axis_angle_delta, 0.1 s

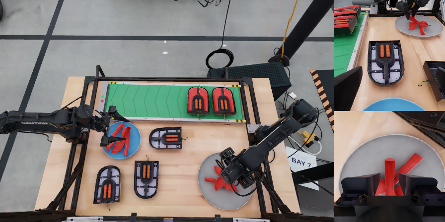R -158 -311 46, -5 -8 -100, -86 -51 8, 37. L -10 191 187, -9 -92 -37, -100 9 1, 79. Camera -299 3 1034, 41 1 -91, 1 -100 0

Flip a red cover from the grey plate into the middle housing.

right position: 0.0 0.0 -0.3; rotation: -0.34 -0.29 -0.89 0.4; gripper: 3.6
left position: 0.0 0.0 0.0; rotation: 0.03 -0.02 -1.00 0.1; gripper: 8.0
